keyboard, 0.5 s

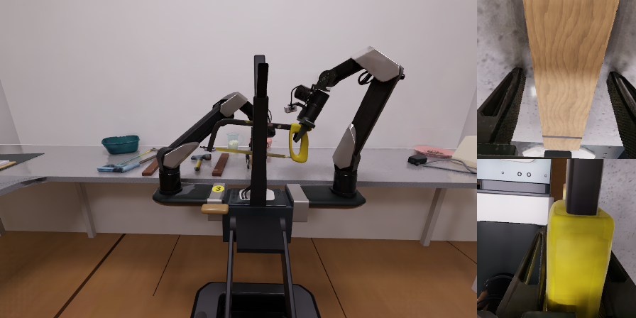R 235 196 875, -44 90 -1, 0 1 100, 25. L 87 377 1037, -1 100 -9, 100 0 -5, 65. Camera 389, 0 31 95, 100 0 0

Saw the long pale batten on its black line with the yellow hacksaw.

R> x11 L> a1 f1 s1
